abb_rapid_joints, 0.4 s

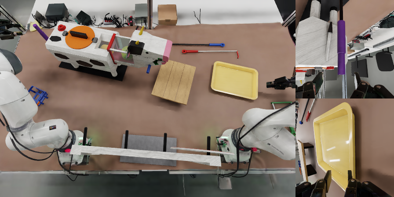R joints -52 32 -7 -110 38 94 -63, 359 -818 92, 15 79 -59, -17 -57 -81, 31. L joints 14 41 47 -73 -81 65 -57, 623 794 368, 38 -82 -42, 91 42 1, 59. Camera -85 10 1040, 35 2 -94, 0 -100 -2
T_ROB_R: MoveAbsJ [-51.9,32.0,-6.9,-110.2,37.8,94.0,-63.1], vmax, fine, tool0;
T_ROB_R: g_MoveTo 30.9;
T_ROB_L: MoveAbsJ [14.2,41.1,46.7,-73.2,-81.4,65.0,-57.3], vmax, fine, tool0;
T_ROB_L: g_MoveTo 59.0;

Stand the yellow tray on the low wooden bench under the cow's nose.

T_ROB_R: MoveAbsJ [-51.6,34.6,-6.1,-108.5,41.2,98.2,-63.6], vmax, fine, tool0;
T_ROB_R: g_MoveTo 30.3;
T_ROB_L: g_MoveTo 58.6;
